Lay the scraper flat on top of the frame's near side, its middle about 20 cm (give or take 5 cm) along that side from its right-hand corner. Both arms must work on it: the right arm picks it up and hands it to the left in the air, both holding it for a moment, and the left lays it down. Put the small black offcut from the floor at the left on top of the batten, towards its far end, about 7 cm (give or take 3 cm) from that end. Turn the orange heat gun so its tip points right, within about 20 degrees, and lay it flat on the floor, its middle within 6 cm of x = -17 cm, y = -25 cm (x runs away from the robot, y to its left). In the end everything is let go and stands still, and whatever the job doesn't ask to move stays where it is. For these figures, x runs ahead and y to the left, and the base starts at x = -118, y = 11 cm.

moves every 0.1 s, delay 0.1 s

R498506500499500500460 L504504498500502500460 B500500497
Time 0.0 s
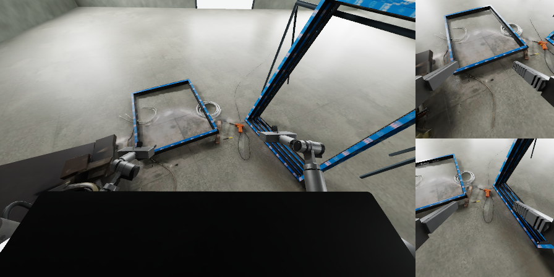C556 R591675382498566575600500502092e598635254 L399691365499568573600500501092e396638237 E500556

R496512498498499500460 L506509494499503500460
R495514497497499500466 L508511493499504500464
R495514497497499501479 L507511492499504501477
R495512497497499501491 L506510493499503501490
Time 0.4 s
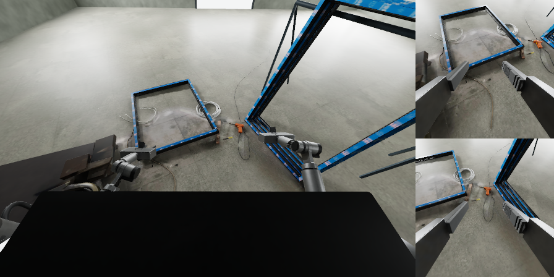C555 R594674383498568573600500503054e601630256 L408687365503568573600499496053e399633238 E500556

R495513497497499500495 L506510493499503500500
R495513498 L507511493499504500500
R495514498497499500500 L507511493499504501500
R495514497497499500500 L507511493499504501500
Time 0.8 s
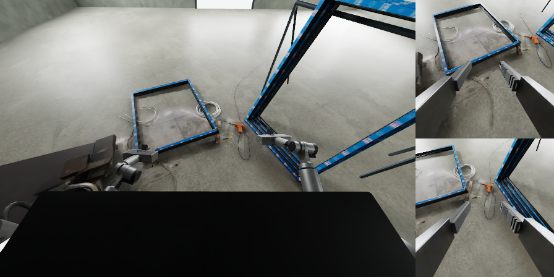C555 R592679383497570571600500504048e601630257 L412691363508569572600499490047e397632237 E500556

R495513498497499500500 L508511493499504500500
R495514497497499500500 L507511492499504500500
R495514497497499500500 L507511492499504501500
R495513498 L507510493499504501500
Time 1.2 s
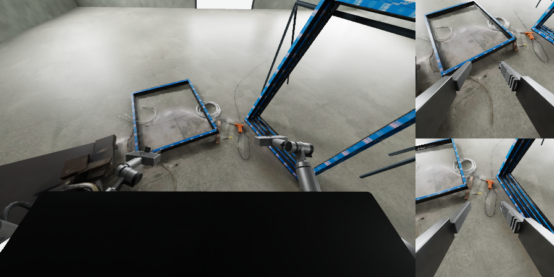C555 R590685382496573568600500505048e600629259 L416695361512570571599499484047e395632236 E500556

R495513498497500501500 L507510493499503501500
R495514497497499501500 L507511493499503501500
R495514498497499500500 L507511492499504500500
R494514497 L507511493499504500500
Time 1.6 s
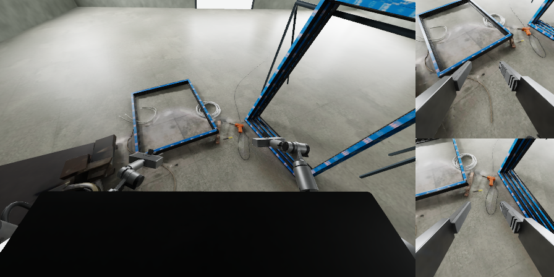C555 R588690382496576565600500507048e599629261 L420698358516571569598500478047e394632236 E500556

R494513498497499500500 L507511493499504501500
R495514497497499500500 L508511493499504501500
R495513498497499500500 L507511493499504500500
R495514497497499501500 L507510493499504500500
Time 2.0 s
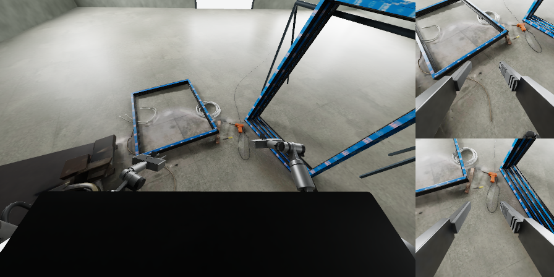C555 R586696381495578562600500508048e598628263 L425702356520572567596499472047e393632236 E500556

R495513498497499501500 L507510493499504501500
R494513497 L507511493499504501500
R494513497498499500500 L507511493499504501500
R495514497497499500500 L507510493499504501500
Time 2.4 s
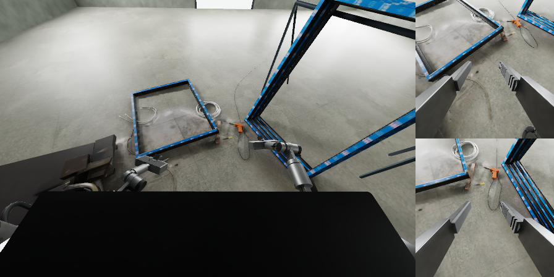C555 R584701381495580559600500509048e597628265 L429706353524573565594500466047e391632237 E500556

R495514498497499500500 L507510493499504500500
R494514498497499500500 L507511493499504500500
R494514497497500500500 L507511493499503501500
R494513498497500500500 L507510493499503501500
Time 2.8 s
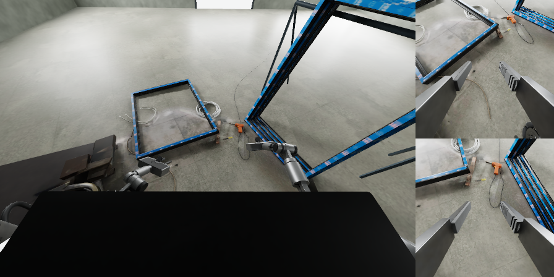C555 R582707380494583556599500510048e595627268 L433710351528573562592499460047e390631238 E500556

R494513498497499500500 L507510493499504501500
R494513498 L507510493499504501500
R495513497497499500500 L508510493499504500500
R495513497497499500500 L508511493499504500500
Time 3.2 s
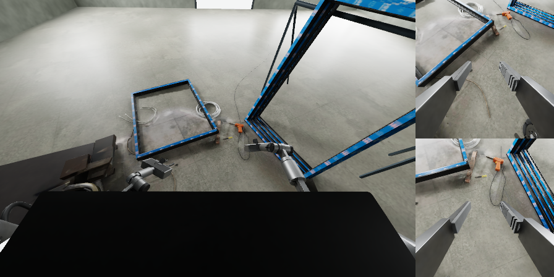C555 R580712380494585553599499511048e594625271 L438713348531574559589499454047e390631239 E500556

R494513498497499500500 L507511493499504501500
R494514497497499500500 L507510493499504501500
R494513498497499501500 L507510494500504501500
R494513498 L507510494500504501500
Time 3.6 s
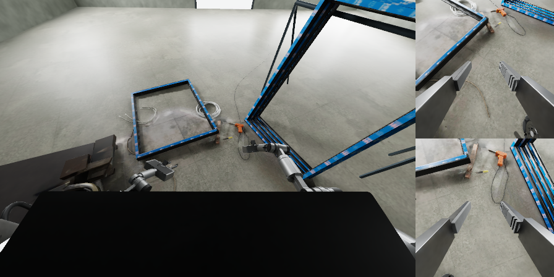C555 R578718379494587549599499513048e593623276 L442717346534575557586499449047e389631242 E500556

R494513498498500500500 L507511493499504500500
R494514497497499500500 L507510493499503500500
R493513498497499500500 L507510493499503501500
R493513498497500500500 L508511493499504501500
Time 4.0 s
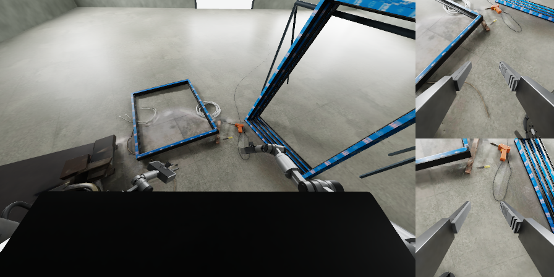C555 R576724379494588546599499514048e591619282 L445720344537576554583499444047e389631244 E500556

R493513498497499500500 L507511494499504501500
R494512499 L507510494499504501500
R494512499498500500500 L507510493499504501500
R493512499497500500500e496499515 L507510493500504501500
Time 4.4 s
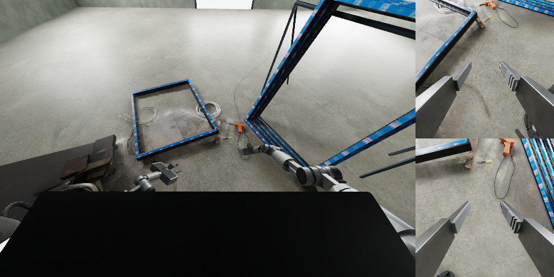C555 R575729378494590544599499516048e589612291 L449724342539577551579500439047e389631246 E500556

R493514498497499500500e496508509 L507512493500504501500
R493515497497499501500 L507513493499504501500
R493516497497499501500 L507512493499504501500
R493516498497499500500 L507513493499504501500
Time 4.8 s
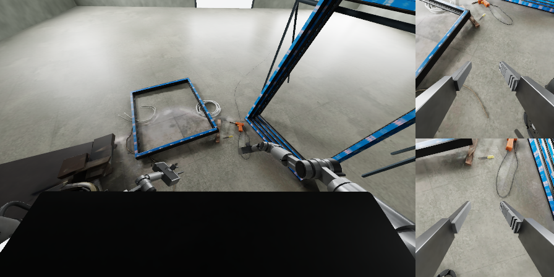C555 R572730375494591540599499517048e587610292 L454723335542577547575500434046e386633244 E500556

R493516498 L507513493499504500500
R493516498497499500500 L506513493499504500500
R493516496497499500500 L506512493499504501500
R493515497497499500500 L506513493499503501500
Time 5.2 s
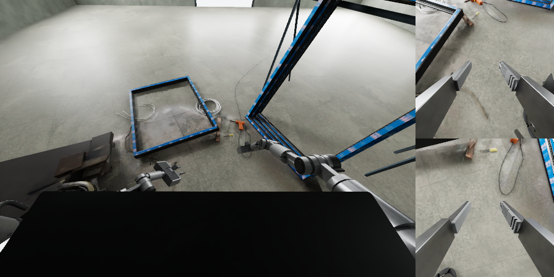C556 R571726377494593536598499519048e588606297 L460718334545578544571499430046e388630246 E500556

R494515497497500500500 L507512494500503501500
R494516498497500500500e496521498 L507513494500504501500
R493516497497499500500e496523497 L507513493499504501500
R492516497497499500500 L506513494499504501500
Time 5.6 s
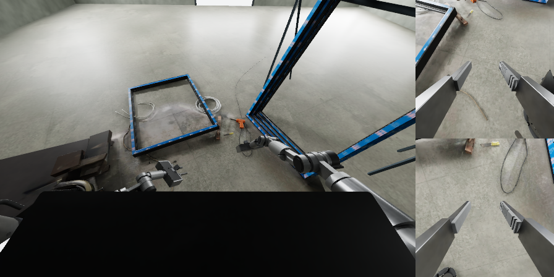C556 R566728374495594533598499517048e581609295 L459719332547578541566499425047e379634248 E500556

R493516496497499500500 L507513494499504501500
R493516497 L507513494499504501500
R493516497497499500500 L507512494500504501500
R493515497497499500500 L507512494500503501500
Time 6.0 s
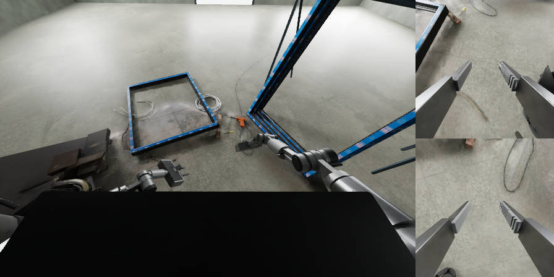C555 R565722375495595530598499521048e581604298 L465710330549579537561499421046e381629251 E500556

R492515498497499500500e497521500 L507513494499503501500
R492516497497499500500e497523500 L507513494499504501500
R492517497497499500500 L507513494500504501500
R493516497497500500500 L507513494500504501500e504524499
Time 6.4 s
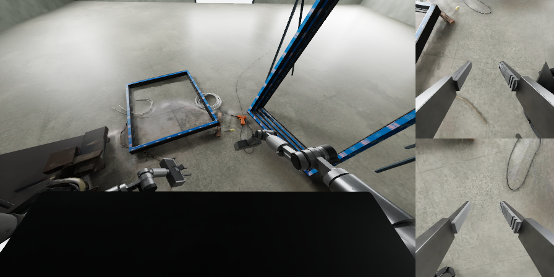C555 R564721378496596527597498522048e581604301 L470708330550580534557499418046e382630254 E500556

R493516497497499500500 L507513494499504501500e506525499
R493516497497499500500 L507513494499503501500
R492516497497499500500 L508513494499503501500
R493515497 L507512495500503501500
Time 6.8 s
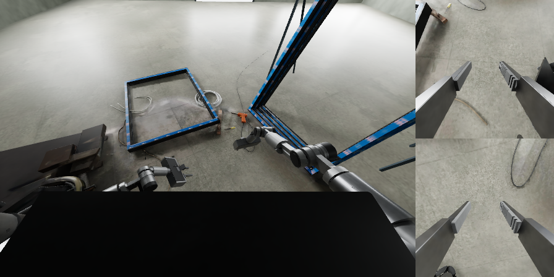C556 R560712376497597523598498522048e577596301 L470697327551581529551499414046e380624256 E500556

R493516497497499501500 L507512495500504501500
R493515497496499500500 L507512495499504501500e508527500
R492516498497499500500e495525501 L508513495499503501500e510530498
R492516497497499500500e496527499 L508514494499503501500
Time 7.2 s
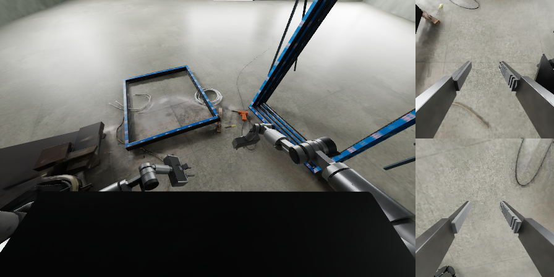C555 R562713373497598519597498524048e579597301 L479695322552581526544500410046e386629255 E500556

R492517496497499500500 L508514494500504501500
R492516497497499500500 L508513495500504501500e509529500
R492516497497499500500 L507513495500503501500e512531499
R492516497497500500500 L508512495499502501500
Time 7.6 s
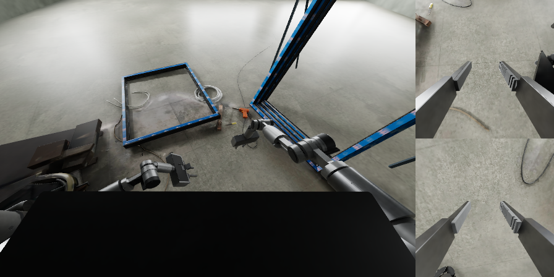C555 R558711377498599516597498526048e576598306 L482692323553582522538500408046e388632259 E500556

R493514497497500500500 L507513495499503501500
R494511497e499520500 L508513496500504501500
R494510497498499500500e500519499 L508513495500504501500e514520498
R494510497 L508511495499503501500e516523496
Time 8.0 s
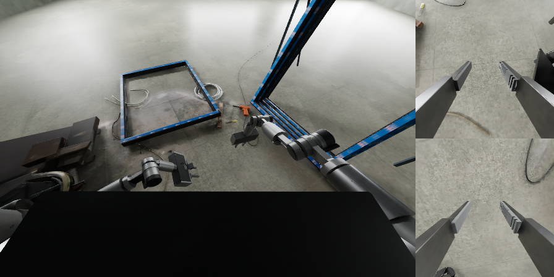C556 R558705373499599513597498525048e575594303 L487685318553583518531500405046e391630260 E500556

R494512497498499501500 L507513495499502501500
R495511496e496507504 L507511496500503501500
R495507497498500500500e495504503 L505509496500503501500e510513498
R495507499 L505510497e512519497
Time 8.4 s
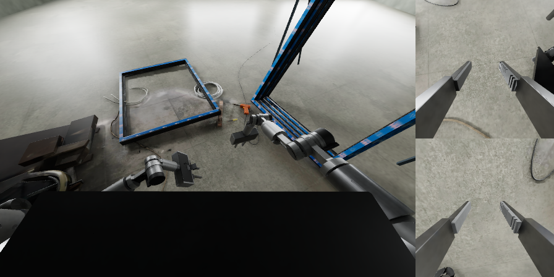C555 R555702374499599511596498528048e574591306 L489682317553583517529500404046e396629258 E500556

R495507498498500500500 L505510497499501500500
R497509495e492501503 L503508498499502501500
R497506496e490493503 L502508498e509505495
R494501498e491498499 L502506498500501501500e510501491
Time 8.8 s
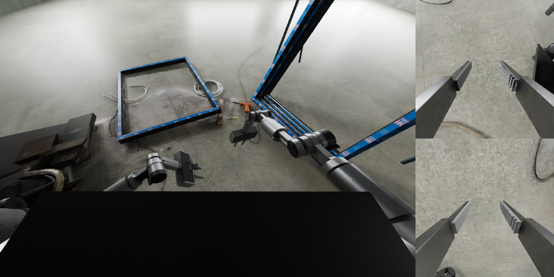C555 R553700373500600510597498526048e572592305 L490680315553584513523500403046e397632261 E500556

R497502498e492502497 L502507497
R498501498e492502497 L502507498500501500500
R498501497e493503497 L502506499
R497502497e492502497 L501506499e507500494
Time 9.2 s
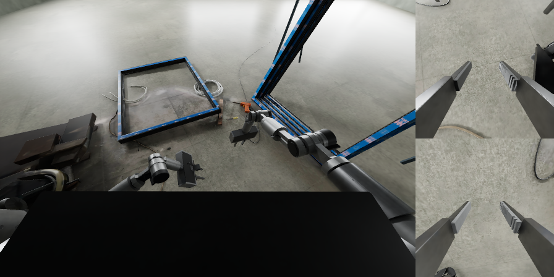C555 R553700373499600510597498526048e572591305 L492681314553584512520501402046e400632259 E500556

R499502498e492500498 L501506499499500501500e509500493
Re492501498 L501506498
Re492501498 L501505499500501501500
Re492501498 L501505498
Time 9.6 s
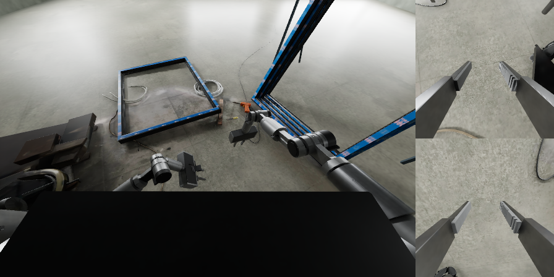C555 R552700373499600510597499526048e572591305 L493682314554584510519500402046e402633258 E500556

Re492501498 L501505499
Re492501498 L501506499499500500500
Re491500498 L501506498e507499494
Re491500499 L501506498500501501500e508500493
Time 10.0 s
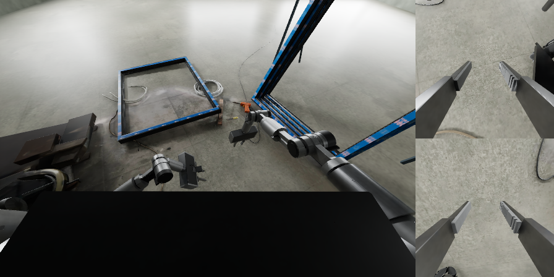C555 R552700373499600509596499526048e572592305 L494684313553584509517500402046e403633258 E500556

Re491501498 L501505499
Re491501498 L499504500
Re491500499 L498504500
Re491500499 L498504500
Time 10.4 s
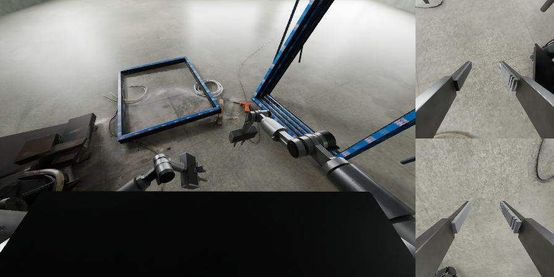C555 R552700373499600509596499526048e572592305 L496684313554584509516500401046e405633257 E500556

Re491500499 L498503500
Re491500499 L499502500
Re491500499 L499502500
Re491500499
Re491500499
Re491500499
B505499500
B509497501
B514496502
